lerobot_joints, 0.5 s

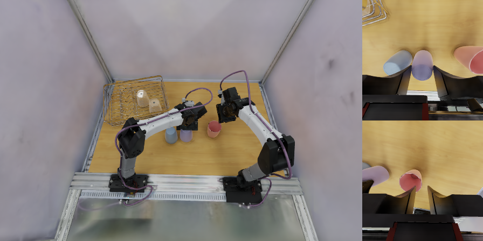R joints 18 87 73 -51 1 6, 317 -206 145, 40 11 -91, 20 -98 -2, 34. L joints -53 111 94 -57 -23 -51, 282 -2 116, 47 3 -88, 2 -100 -2, 62. Camera -170 16 945, 52 1 -86, 3 -100 0
{"right_j1.pos": 17.5, "right_j2.pos": 87.3, "right_j3.pos": 73.1, "right_j4.pos": -51.0, "right_j5.pos": 0.8, "right_j6.pos": 5.9, "right_grip.pos": 39, "left_j1.pos": -53.4, "left_j2.pos": 110.9, "left_j3.pos": 94.4, "left_j4.pos": -56.9, "left_j5.pos": -23.5, "left_j6.pos": -51.1, "left_grip.pos": 72}

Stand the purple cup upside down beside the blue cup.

{"right_j1.pos": 17.5, "right_j2.pos": 87.3, "right_j3.pos": 73.0, "right_j4.pos": -51.5, "right_j5.pos": 0.8, "right_j6.pos": 5.7, "right_grip.pos": 40, "left_j1.pos": -53.5, "left_j2.pos": 110.5, "left_j3.pos": 94.2, "left_j4.pos": -57.6, "left_j5.pos": -23.9, "left_j6.pos": -51.5, "left_grip.pos": 25}
